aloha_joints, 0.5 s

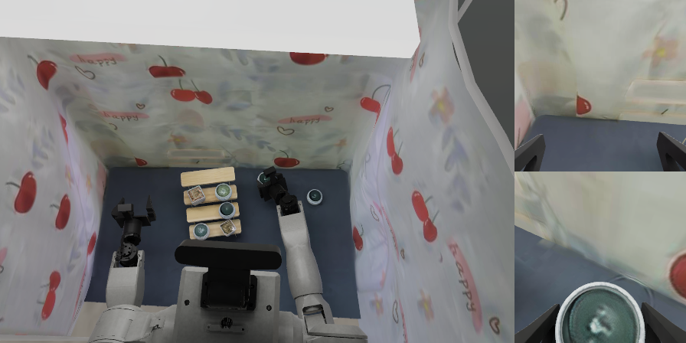R joints 0 -5 12 86 6 -25 22, 621 -59 89, 73 45 -52, 52 -85 -1, 63. L joints -33 12 15 -122 19 13 -2, 445 388 248, 97 13 -20, 13 -99 1, 89. Camera 15 -48 1486, 41 1 -91, 6 -100 1
[-0.578, 0.211, 0.256, -2.123, 0.327, 0.225, -0.036, 0.99, -0.008, -0.082, 0.216, 1.506, 0.109, -0.442, 0.375, 0.70]

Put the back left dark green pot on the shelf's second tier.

[-0.578, 0.211, 0.256, -2.123, 0.327, 0.225, -0.036, 1.00, 0.172, -0.108, 0.233, 1.864, 0.132, -0.623, 0.370, 0.25]
